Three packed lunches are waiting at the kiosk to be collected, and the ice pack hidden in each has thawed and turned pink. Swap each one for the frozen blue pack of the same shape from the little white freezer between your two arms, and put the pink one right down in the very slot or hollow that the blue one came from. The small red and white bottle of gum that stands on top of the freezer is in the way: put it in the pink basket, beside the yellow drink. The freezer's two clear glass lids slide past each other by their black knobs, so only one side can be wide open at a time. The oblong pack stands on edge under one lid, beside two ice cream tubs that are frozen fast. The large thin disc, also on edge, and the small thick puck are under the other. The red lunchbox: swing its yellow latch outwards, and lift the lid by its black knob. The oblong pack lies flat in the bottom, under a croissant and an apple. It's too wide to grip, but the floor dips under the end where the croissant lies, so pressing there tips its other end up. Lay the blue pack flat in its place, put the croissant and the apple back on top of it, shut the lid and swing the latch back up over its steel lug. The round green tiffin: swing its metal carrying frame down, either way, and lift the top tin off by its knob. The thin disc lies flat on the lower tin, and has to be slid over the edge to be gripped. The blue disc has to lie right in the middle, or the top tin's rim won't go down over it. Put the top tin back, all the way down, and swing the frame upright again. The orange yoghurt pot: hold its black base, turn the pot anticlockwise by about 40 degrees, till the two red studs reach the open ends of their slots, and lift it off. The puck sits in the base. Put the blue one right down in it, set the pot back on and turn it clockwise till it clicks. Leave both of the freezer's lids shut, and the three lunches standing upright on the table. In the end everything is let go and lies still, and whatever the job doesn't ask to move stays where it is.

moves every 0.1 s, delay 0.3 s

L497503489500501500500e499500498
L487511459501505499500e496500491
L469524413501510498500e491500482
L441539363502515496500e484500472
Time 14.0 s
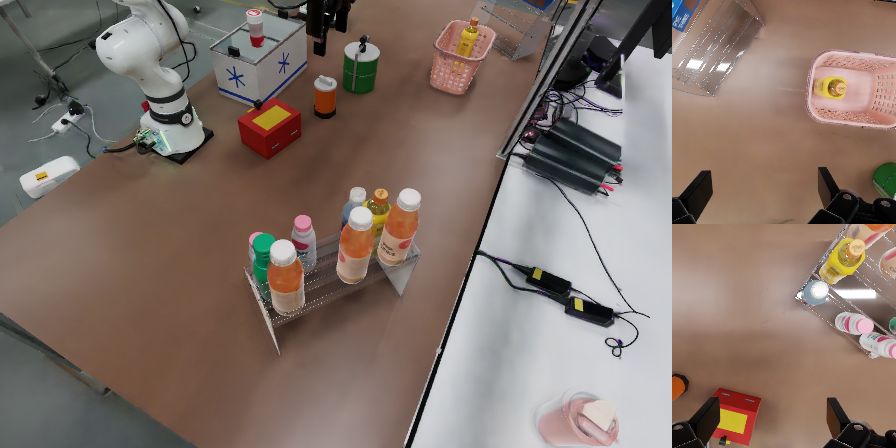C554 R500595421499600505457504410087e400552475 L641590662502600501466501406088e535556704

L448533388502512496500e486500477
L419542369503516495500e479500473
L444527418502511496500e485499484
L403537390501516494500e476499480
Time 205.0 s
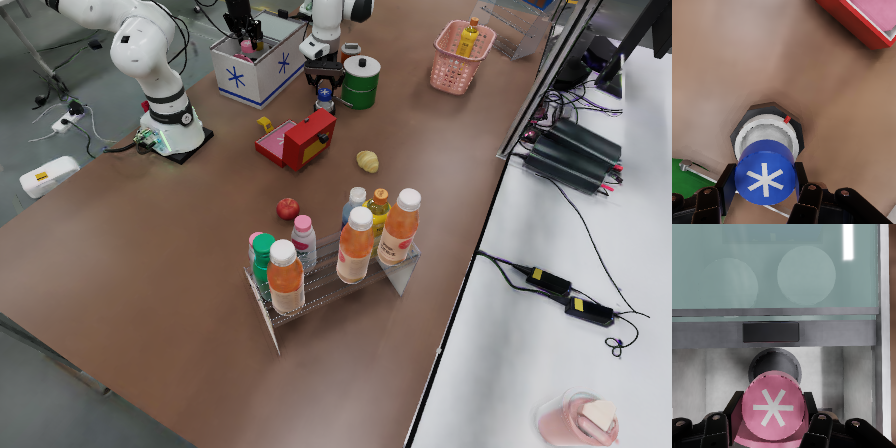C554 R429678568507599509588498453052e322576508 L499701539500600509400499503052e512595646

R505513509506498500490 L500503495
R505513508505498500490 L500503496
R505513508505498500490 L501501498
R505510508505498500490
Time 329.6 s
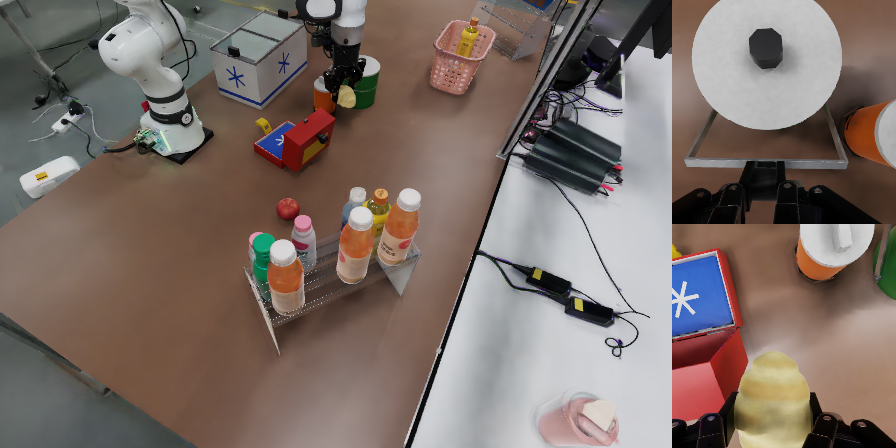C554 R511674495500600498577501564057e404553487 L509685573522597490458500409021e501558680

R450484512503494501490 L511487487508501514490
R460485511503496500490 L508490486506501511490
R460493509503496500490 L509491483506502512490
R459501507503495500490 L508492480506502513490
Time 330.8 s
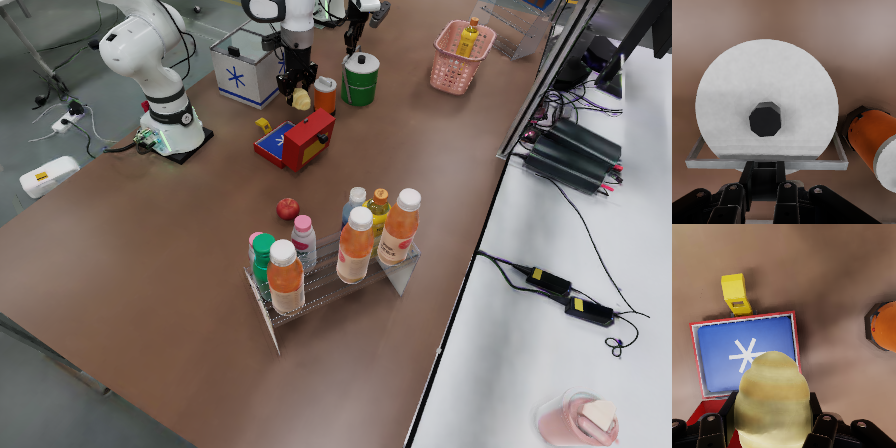C554 R475680495497600497571504571057e376550499 L522678571490599508459503409021e510562674

R493523505504498498490 L507495478504503514490
R499524508505498499490 L507496477502503513490
R505523511505498500490 L506496477501502511490
R509523512505498500490 L506496477501502511490
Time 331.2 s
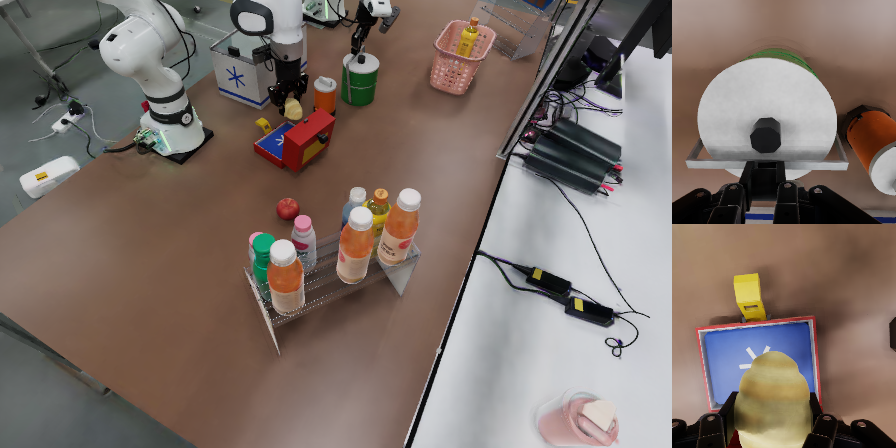C554 R470688492499600496570504572057e376550499 L525677569480597513459504409021e514566670

R509523511505498500490 L506497477500502510490
R509520510504498500490 L505497477500502509490
R508517507504499500490 L505497477499502508490
R508514506503499500490 L504497477498502508490
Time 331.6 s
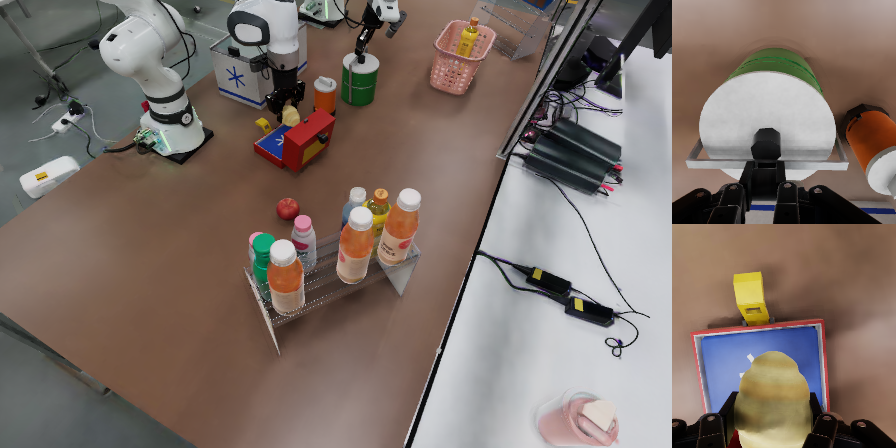C554 R468694492500600497569502572057e379549497 L528677567474595516459504409021e518570666

R508513504 L505497477498502508490
R508512504 L505497477498501508490
R508512503 L505497477497501507490
R507510503 L504497478497501507490
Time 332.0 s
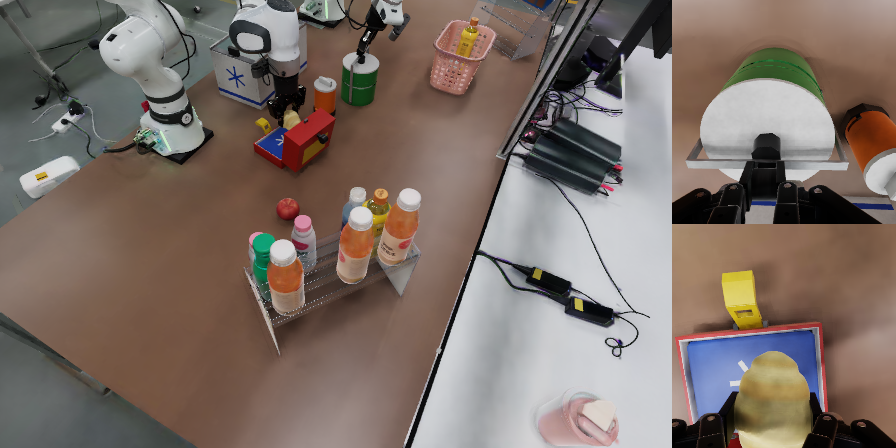C554 R469698493500600499570501572057e385549495 L529676566470594518459505409021e519573664

R507507504 L503497478497502506490
R507504504 L503497479496502505490
R507503504 L502497479496502505490
R508502504 L502497479496502505490
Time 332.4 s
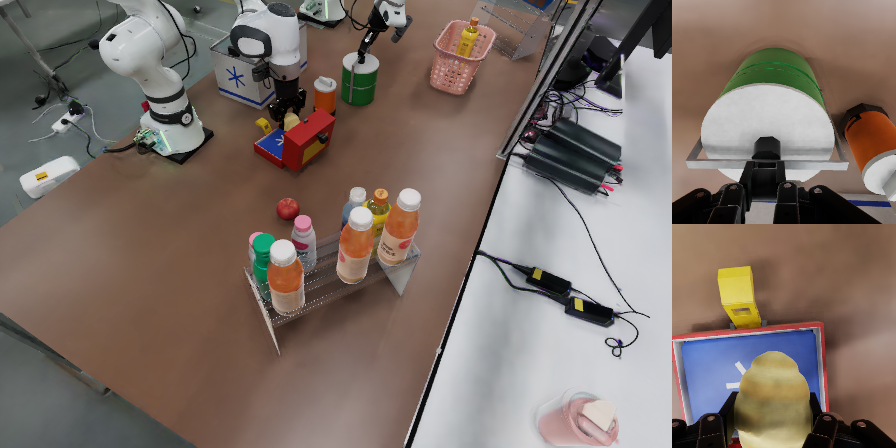C554 R469701493500600499569500572057e388550494 L530676566468593520459505409021e521574662

R508502504 L502497480496502505490
R507502504 L501497480496502504490
R506501503 L500497480496501503490
R505501502 L498497481495501502490
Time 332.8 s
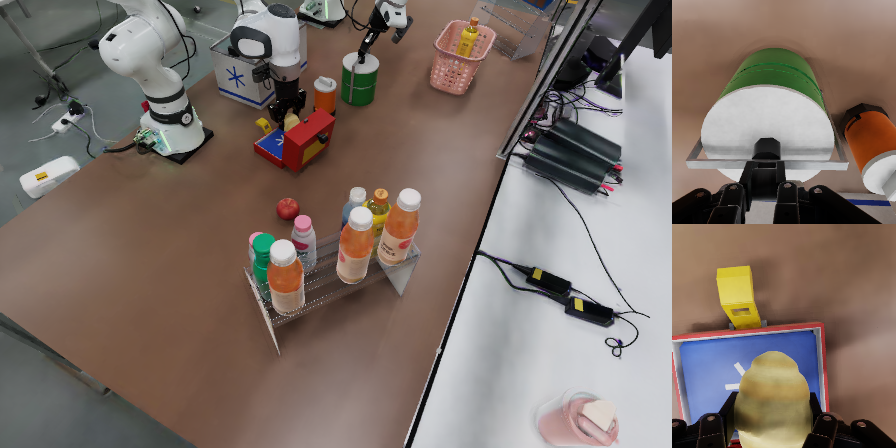C554 R469701493500600499569500572057e389550494 L531676566467592520459505409021e521575662

R503500501 L496497482495500501490
L496497486496500500490
R500500500 L500500500500500500490
R500500500 L500500500
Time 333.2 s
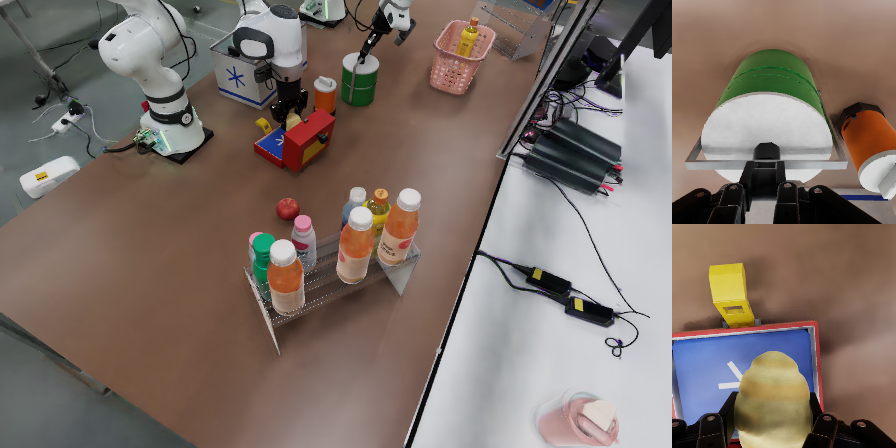C554 R471702494500600500569500573057e391550493 L532676564465591520457503410021e523578660

hold
hold
hold
hold
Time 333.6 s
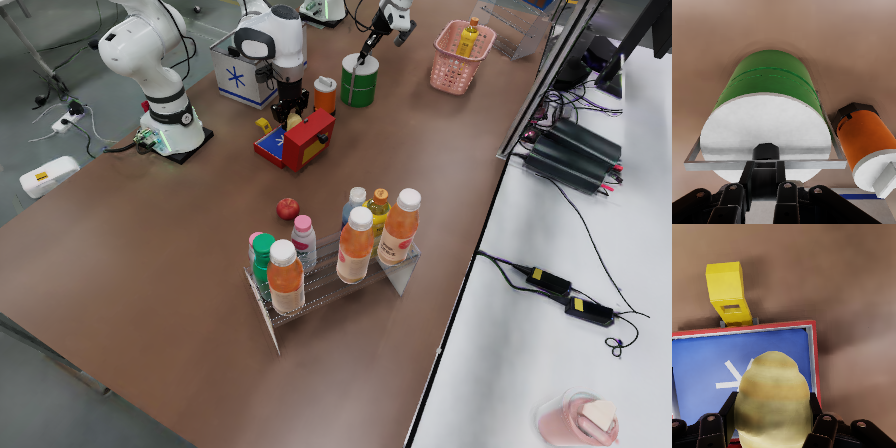C554 R471702494500600501569500573057e392550493 L532676562464591519457502410021e523579659

hold
R498504500 L498500502499500498490
R497509501 L496499503499500497490
R497518501 L496499503499500497490
R496526501 L496499503499500497490
R495528501 L496499503499500497490
R495526501 L496499503499500497490
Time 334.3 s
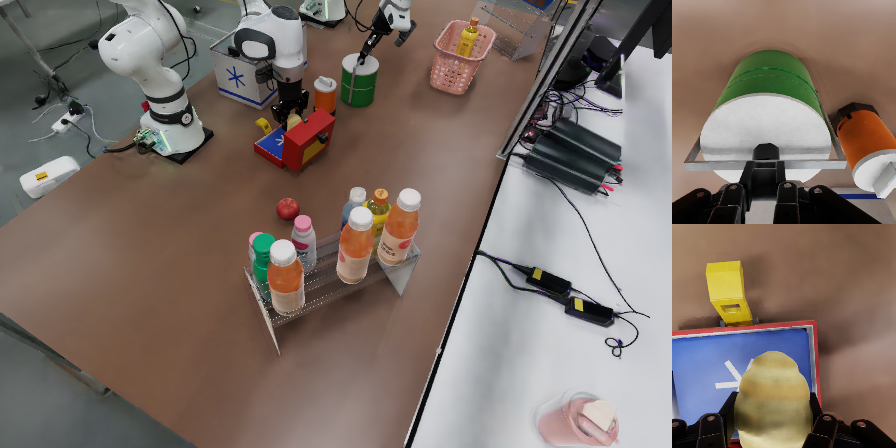C554 R471703494500600500568500573057e393550492 L532676562464591520457502410021e523579659

R496517501 L496499504499500497526
R497509500 L497500505499500497526
R498502499 L498500505500499498526
R500499498 L500499508501499498515
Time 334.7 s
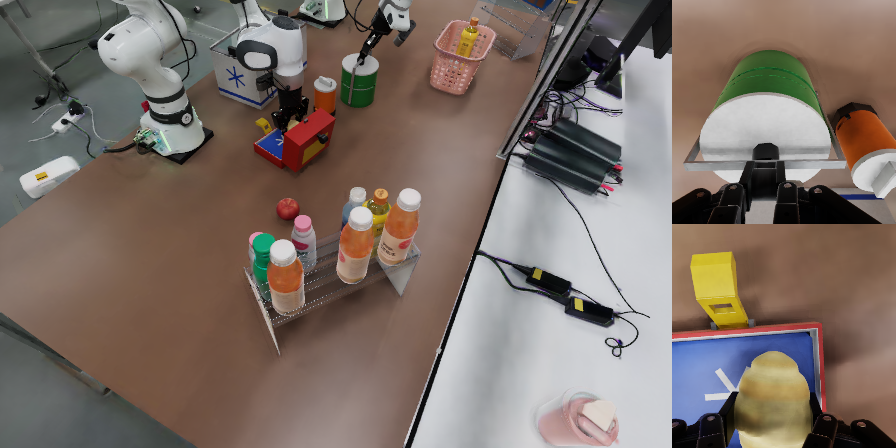C554 R471710494500600500568500573057e400552488 L531676562465592519456502410021e523578659

R500498497 L503498510
R499498497 L506499510
R499498497 L507501508
R499499497 L507502506
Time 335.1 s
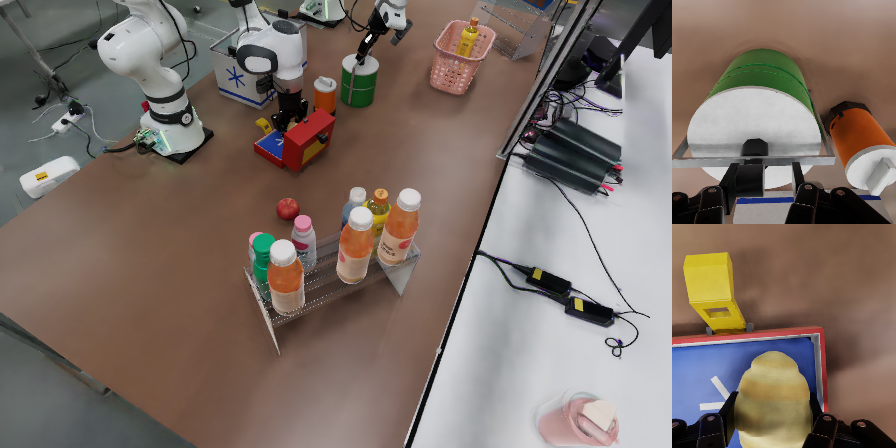C554 R470711495500600501568500573057e403552487 L529676561466593517456500410047e522577660

R499499497 L506502503
R499499498 L504501501
R498499499
R498499499
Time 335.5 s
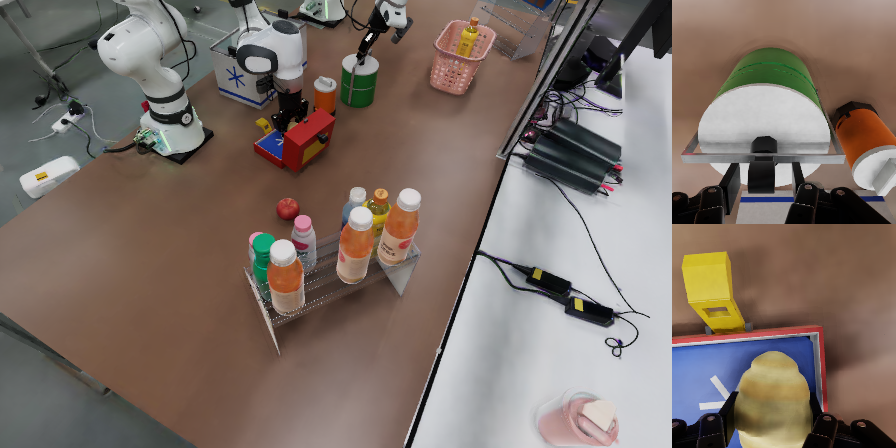C554 R471711494500600501569499573057e403552487 L531676563467593518457502410047e522576661

R498499500
R498499500
R498499500499500500526 L502490497
R498499500499500500526 L506481495
R498499500500500500526 L508467493500501500514
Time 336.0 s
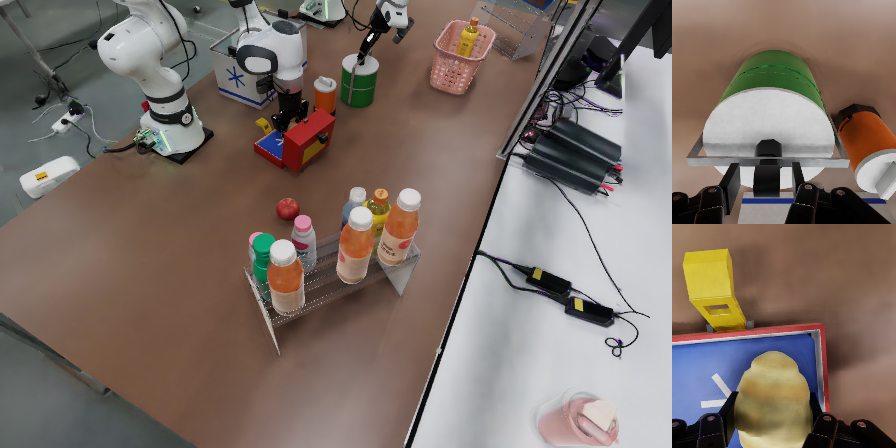C554 R471711494500600501569500572057e403552487 L531676564467593518457502410047e522576661

R499498500500500500519 L509457492500500500514
R500498500500500500507 L509456493500500500513
R500488500 L506451494499500500520
R500478500 L504449495499500500520
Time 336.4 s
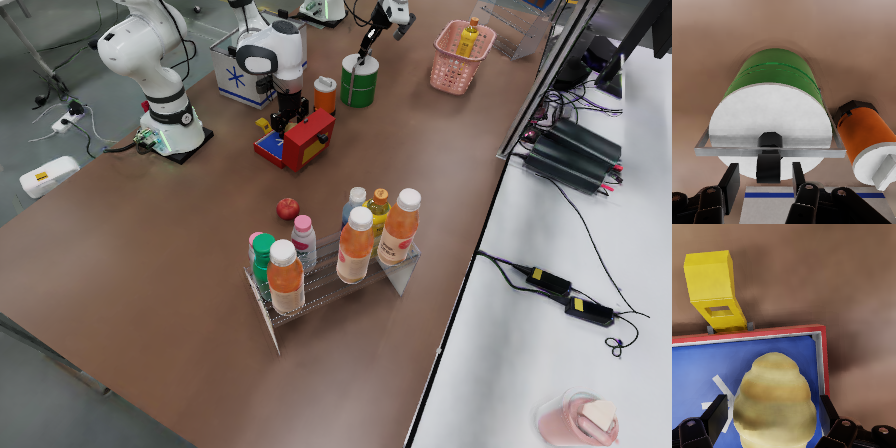C554 R470712494500600500569500573083e403552487 L532670563467592519457503410060e522575662

R499464500 L502463496499500500518
R497453501 L501478496499500500505
R497446502 L500492496
R497457504 L500500497
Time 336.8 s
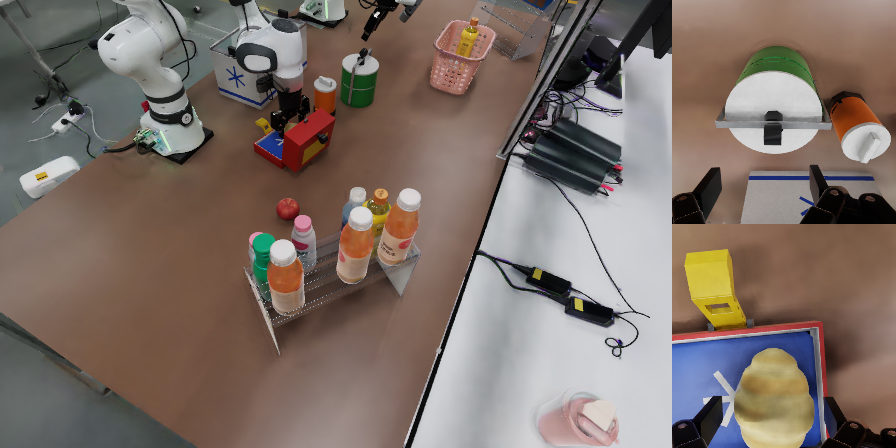C554 R471708493500600501570499572083e398551490 L534655563467593519457503410080e522574663

R499457502500500501500 L500502497
R501458500 L500502497
R502457498502502503500 L500502496
R511458491503506504500 L500502496
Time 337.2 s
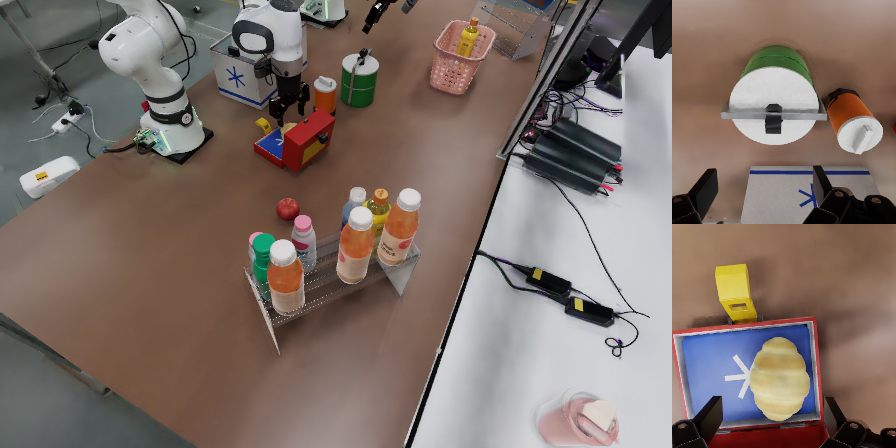C554 R471695492501600498570501572083e384550496 L534653562468593518457503410080e522574663

R517461483503510505500 L499502496
R522464477502514506500 L500502496
R518476481502511506500 L500501497
R519482475501512507500 L500500498
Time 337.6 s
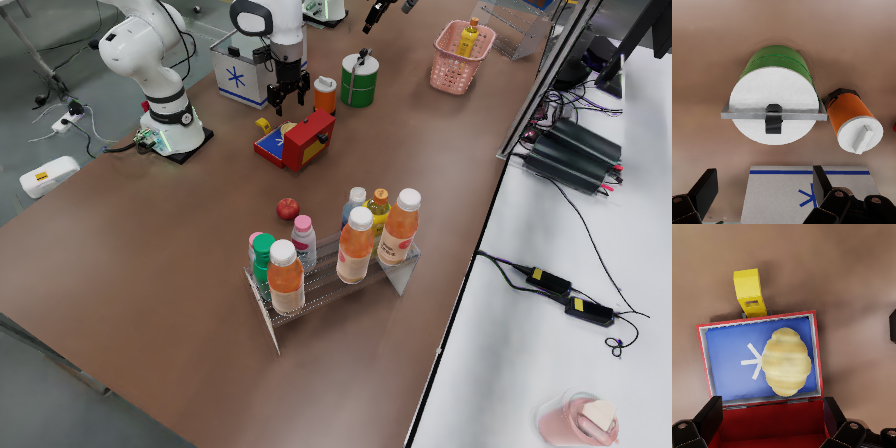C554 R472683489499600497573503568083e375550500 L534653562467593518457503410080e522574663

R520486470501514507500
R521490470501515508500
R523495464501517507500
R525500461501519507500
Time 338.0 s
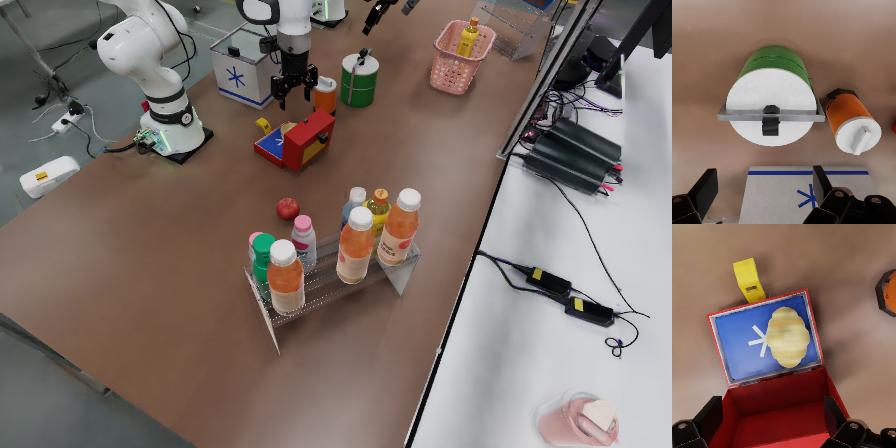C554 R476676483497600497580505559083e375550500 L534653562467593518457502410080e523575663

R522504466502516507500
R519509464502517505500
R516513461502519504500
R513513466502516503500
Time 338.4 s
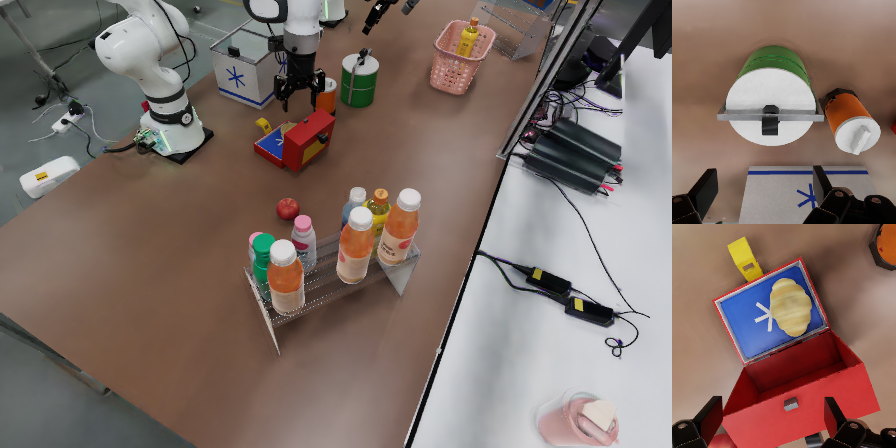C554 R480672472494600494590508544083e379550498 L534653561467593518457502410080e523575663

R513514463501517502500
R514516459500518500500
R514515465500516500500
R511519462500517499500
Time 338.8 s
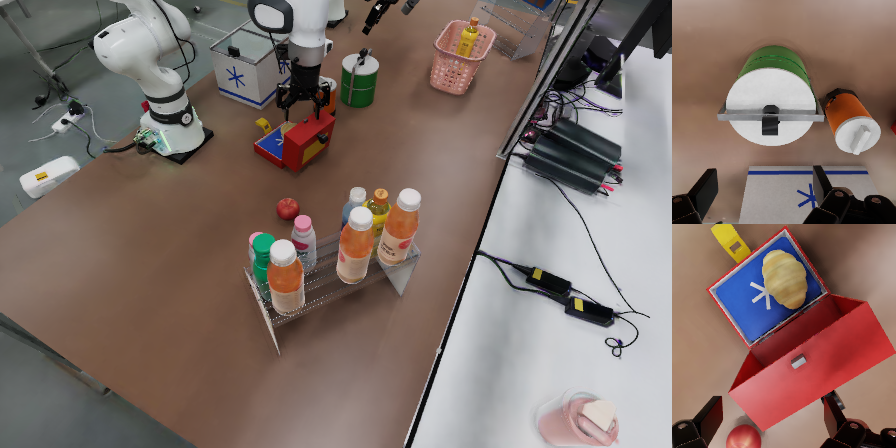C554 R482673461491599495596510525083e386549493 L534653561467593518457502410080e523575663

R509522460499518498500
R508521464499515498500
R504526463499515497500
R499531462499516496500
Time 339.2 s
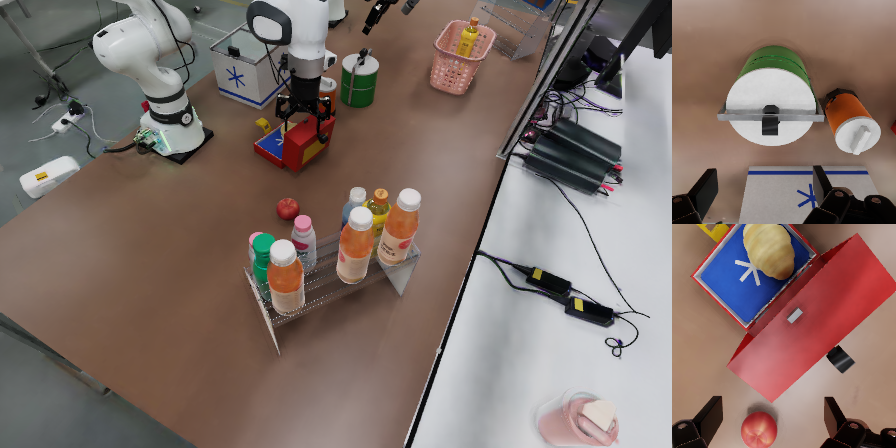C554 R482675451492600494599508509083e388549490 L534653561467593518457502410080e523575663

R497531466499515496500
R493534465498515495500
R492535464497516494500
R492533467497514494500
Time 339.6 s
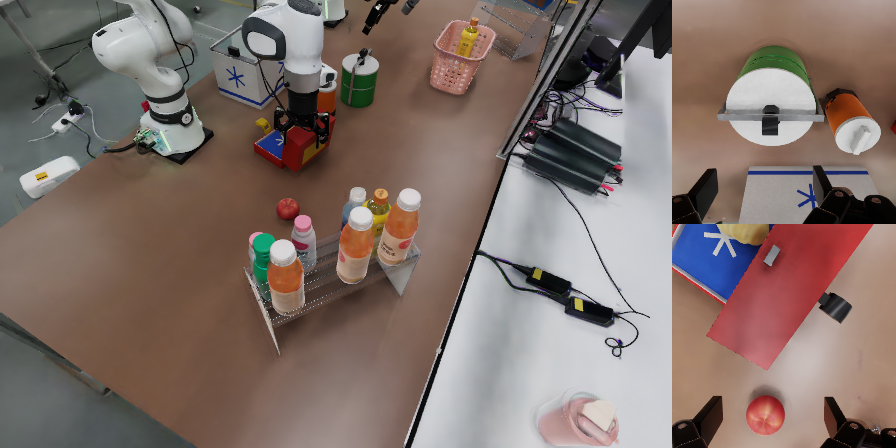C554 R482680439497600491599502490083e391550486 L534653561467593518457502410080e523575663

R490534465498515494500
R490534466498515494500
R491533467498514494500
R495528476500510496500
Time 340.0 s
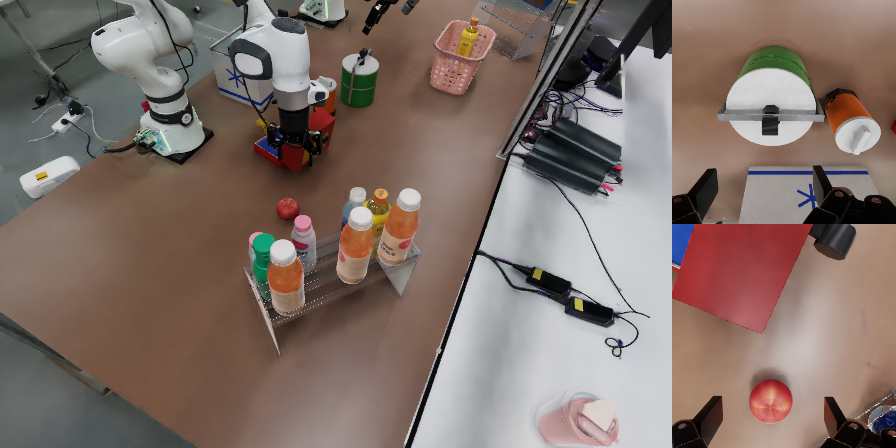C554 R479687430502599486597494475083e393550482 L534653561467593518457502410080e523575663

R497526480500508497500
R498523482500508498500
R498522482500507498500
R498521484501507498500
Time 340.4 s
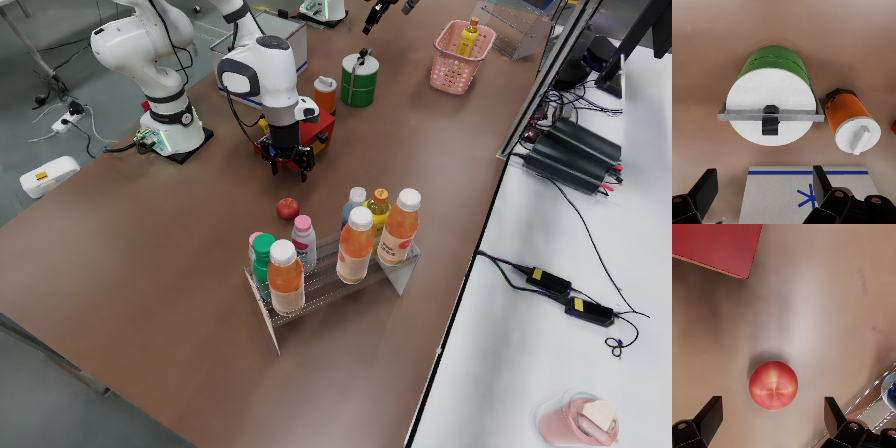C554 R475693422506598482592488463083e395551477 L534653561467593518457502410080e523575663

R498520485501505498500
R498520486501505498500
R498519487501504498500
R498519488501504499500
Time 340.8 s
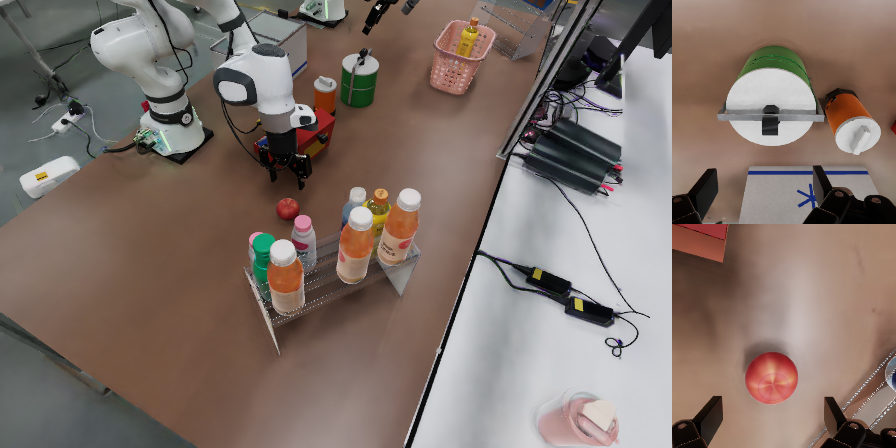C554 R474695419507598480589485458083e396552475 L534653561467593518457502410080e523575663

R498519488501504499500
R499517490501503499500
R501516492
R501514494
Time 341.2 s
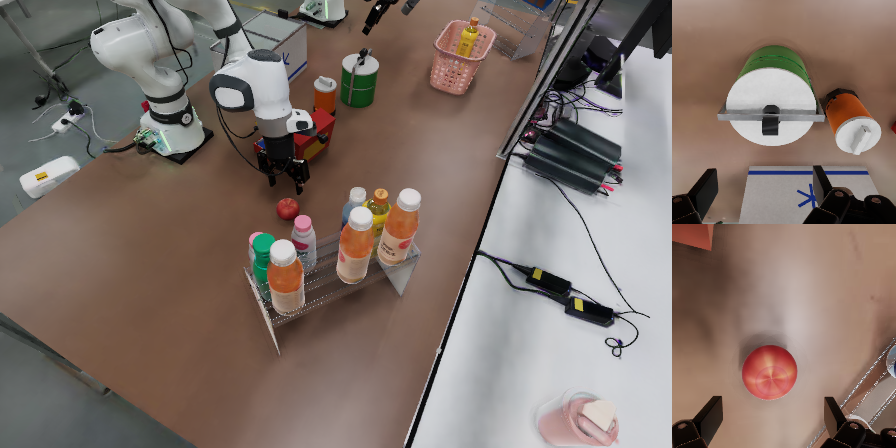C554 R473697416508597478587482454083e397552472 L534653562467593518457502410080e523575663

R501513496
R501513496
R501513496
R502512495
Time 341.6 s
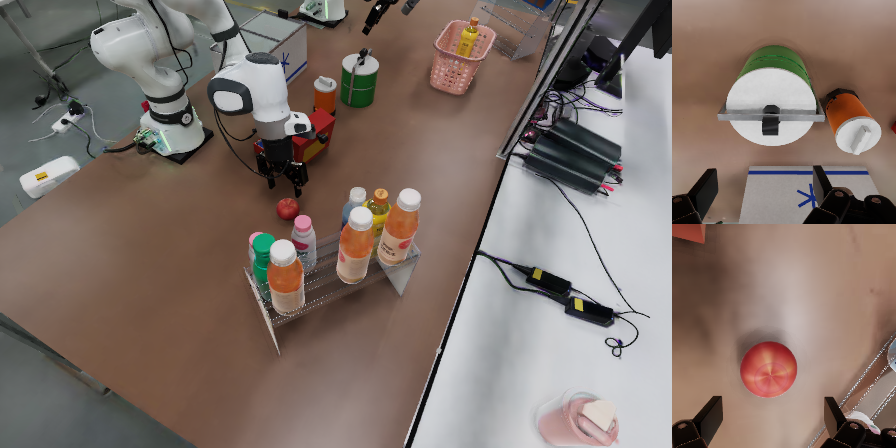C554 R473698415509597478586481453083e397553471 L534653562467593518457502410080e523575663

R502509495
R504505495
R504501497
R503498499
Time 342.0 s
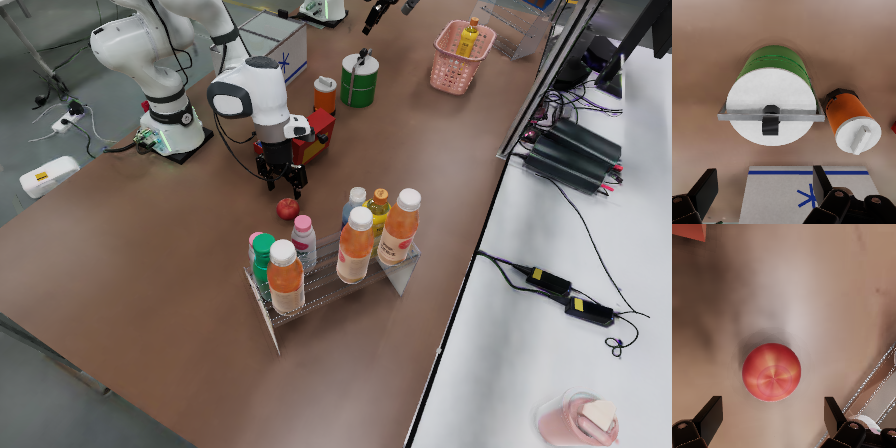C554 R472701415509597479586482453083e399553469 L534653562467593518457502410080e523575663

R501497501
R500497502
R499497503
R499498502
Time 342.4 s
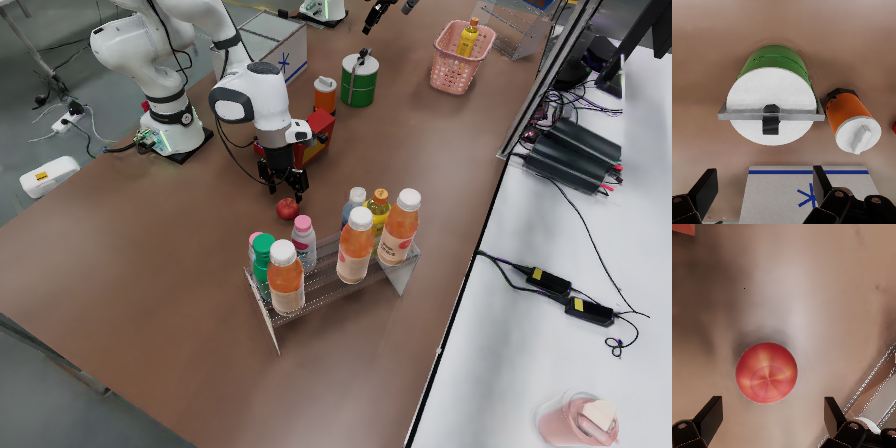C554 R474702413509597479586482452083e400554467 L534653562467593518457502410080e523575663

R498498502
R498498501
R497498501
R497498500
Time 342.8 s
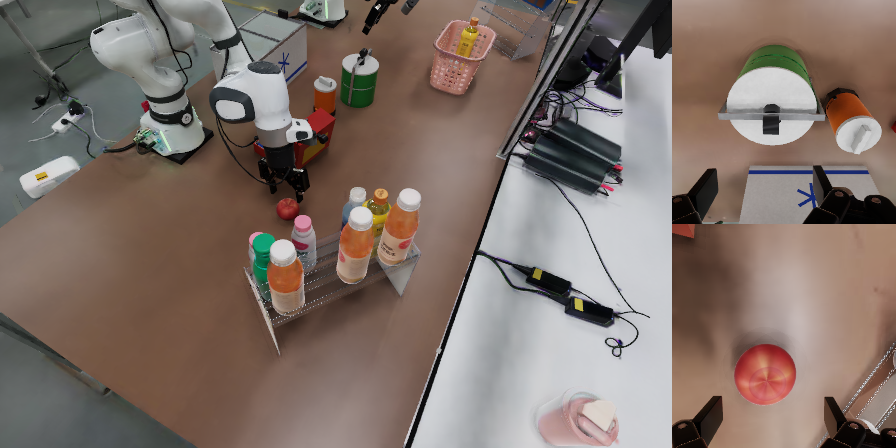C554 R474702414509597479586482453083e400554467 L534653562467593518457502410080e523574663

R497498500
R497510500
R497520500
R497528500
R499528501
R503529501
R506527501
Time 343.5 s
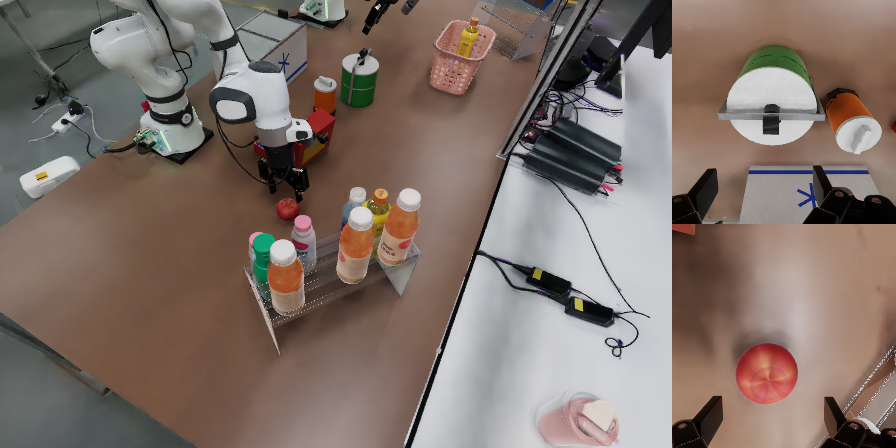C554 R473703414508597477586482453083e401555466 L534653562467593518457502410080e523574663

R508525499
R508523498
R508521498
R507520498
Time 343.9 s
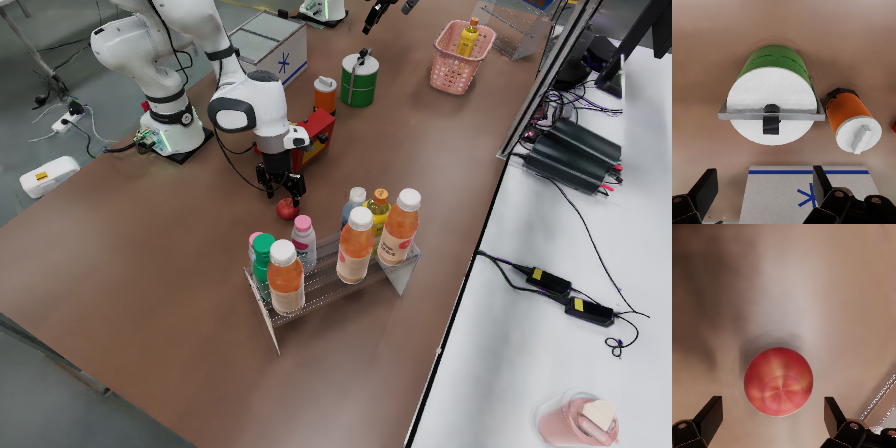C554 R471708414508597478586482453083e403556463 L534653562467593518457502410080e523574663

R507519498
R507519498
R507517498
R506514498
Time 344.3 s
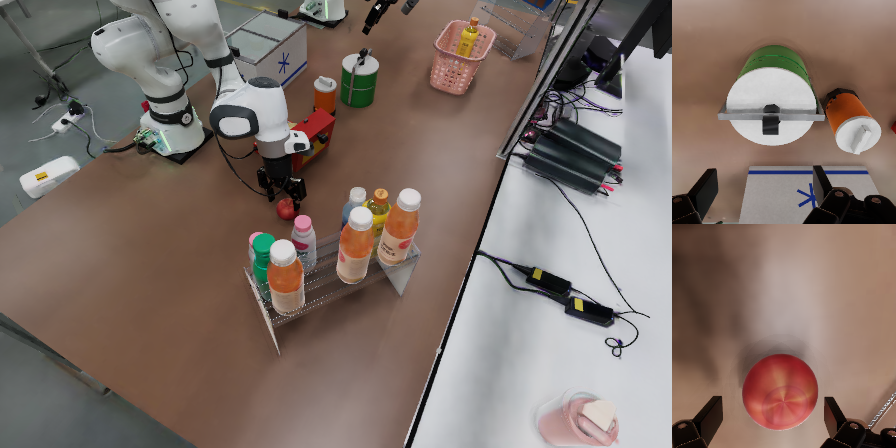C554 R471712414508597478586482452083e406558460 L534653562467593518457502410080e523574663

R506512498
R506510497
R506509498
R506509498
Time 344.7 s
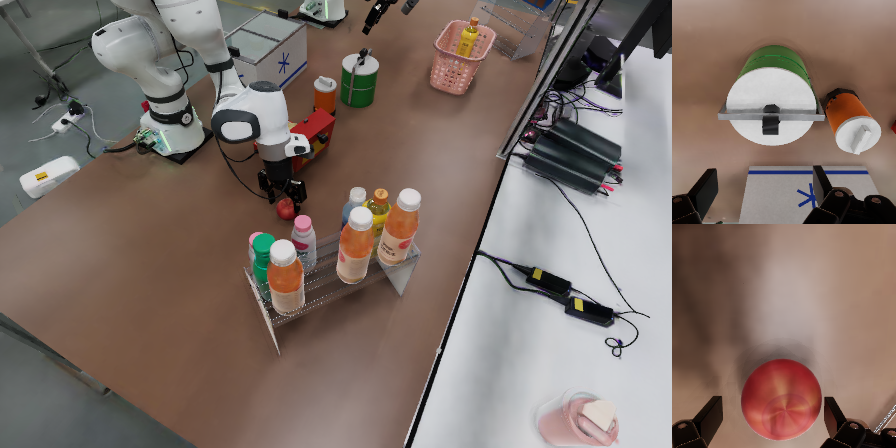C554 R472714414508597478586482452083e408560459 L534653562467593518457502410080e523574663

R505508498
R503507499
R502504499
hold
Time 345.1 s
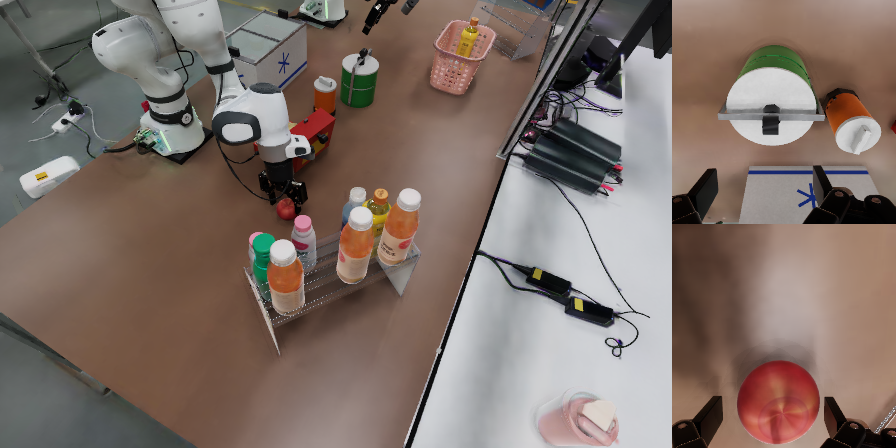C554 R473716414509597479586482453083e410561458 L534653562467593518457502410080e523574663

hold
R499497500
R499497500
R499497501
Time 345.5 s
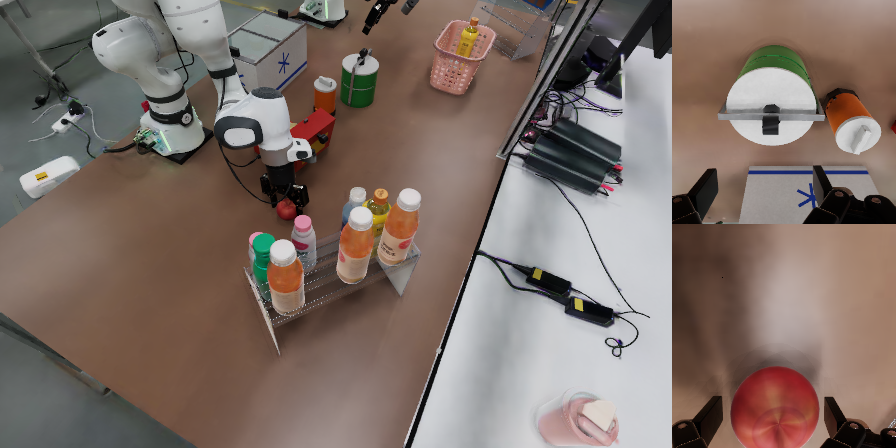C554 R473717414509597479586482453083e411562457 L534653562467593518457502410080e523574663

R499497501
R499497501
R499497501
R499497501
R499497501
R499497501500500501460
R499497501500500501460
R498497501500500501460
R498498501500501501460
R497500501500501501460
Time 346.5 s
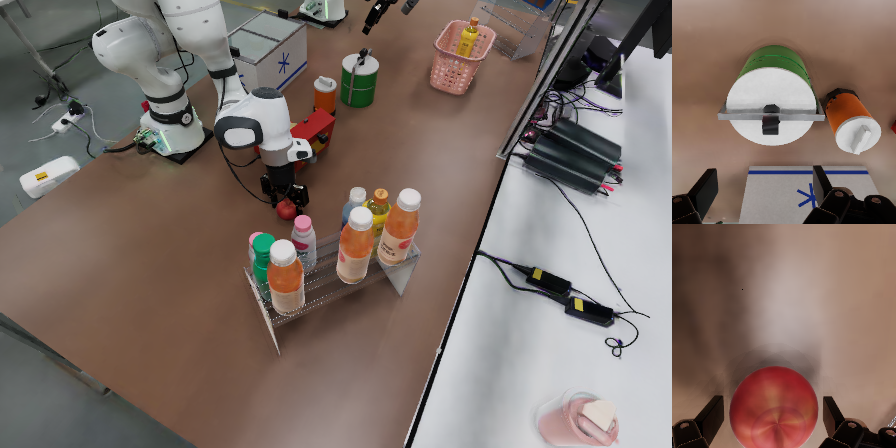C554 R474717414509597479586482453066e411562457 L534653562467593518457502410080e523574663

R496500501500501501460
R497500501500501501460
R497500501
hold
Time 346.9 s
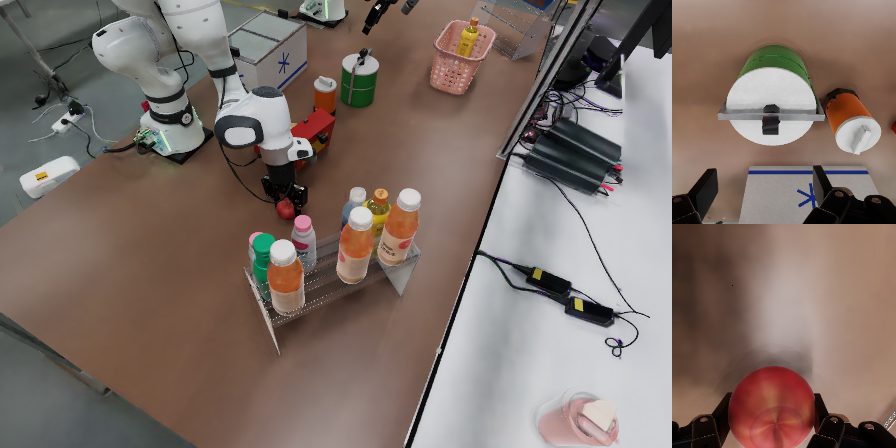C554 R474717414509597479586482453065e411562457 L534653562467593518457502410080e523574663

hold
hold
R500492500
R501485500
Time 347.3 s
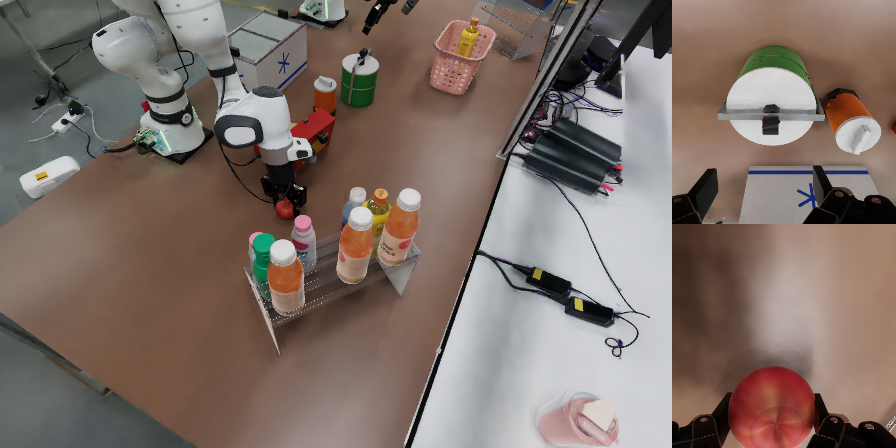C554 R473717414508597479586483453065e411561457 L534653562467593518457502410080e523574663

R501465507500501500490
R501449514500501500490
R500435525500503500490
R498428534499504500490
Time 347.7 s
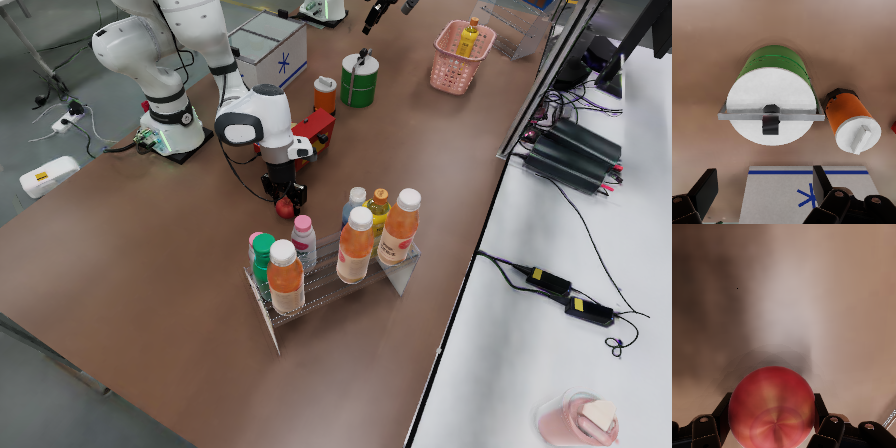C554 R474714415507598479585483450065e408559461 L534653562467593518457502410080e523574663

R497425539498505500490
R497425540498506499490
R499426540498506499490
R502427541498506498490
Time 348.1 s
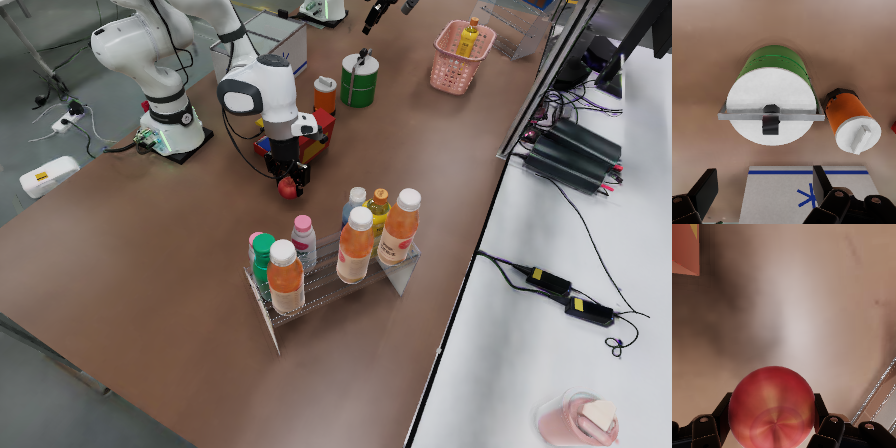C554 R475696423505598480582484445065e396552475 L534653562467593518457502410080e523574663

R502442542499506498490
R501456542499507498490
R500469543500508498490
R502481532500507497490
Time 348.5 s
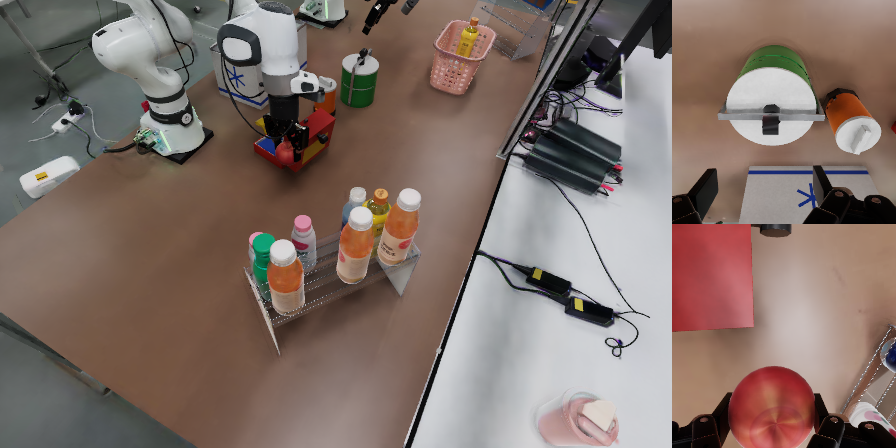C554 R474677434503598478578484439064e383549493 L534653562467593518457502410080e523574663

R500487533500507497490
R497491535500508497490
R494492542501509497490
R496491535500507497490
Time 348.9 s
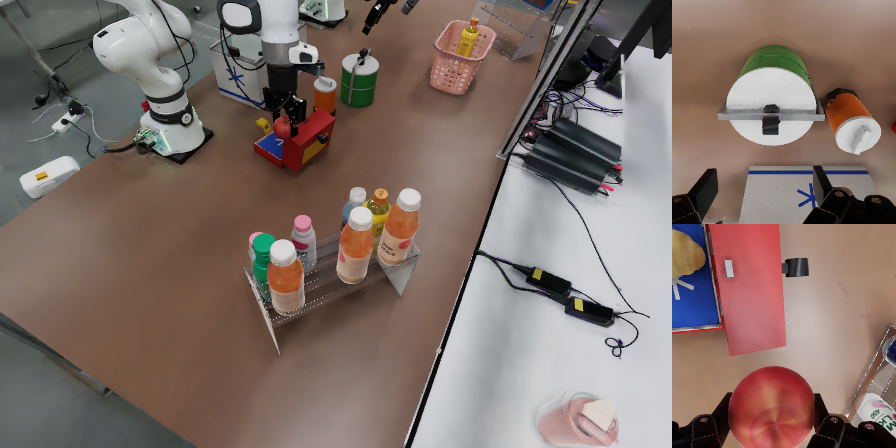C554 R472668447500597477572484433064e371551504 L534653562467593518457502410080e523574663

R495493536500507497490
R493495538500508496490e473508509
R491499543500509496490e472509507
R496498535500506496490
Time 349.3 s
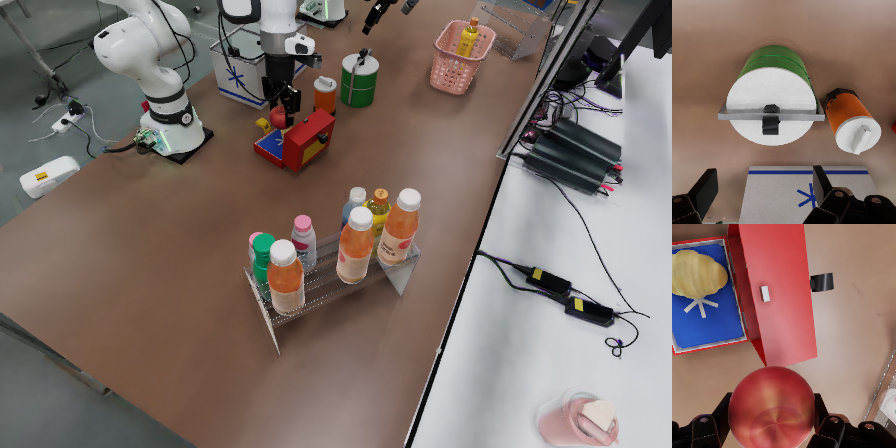C554 R468668457498597477566484427064e366553508 L534653562467593518457502410080e523574663

R495506532500505496490
R494514529500505496490
R491522530501506497490
R496518525501504496490
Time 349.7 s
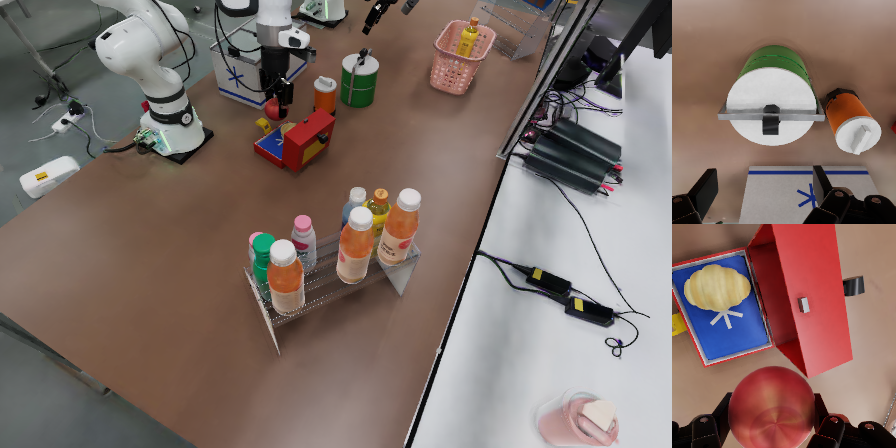C554 R463670467496597477559483421064e360555510 L534653562467593518457502410080e523574663

R501523522501502495490
R505528519501502495490
R506534519501502495490
R508530518502501496490
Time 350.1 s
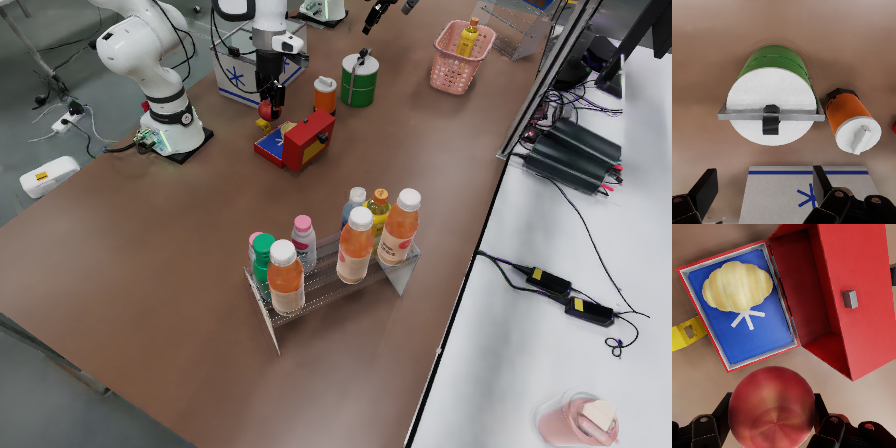C554 R457677474493597476554484417064e357556512 L534653562467593518457502410080e523574663

R513530517503500497490
R517529514505499497490
R520528512505499497490
R520526510505499498490
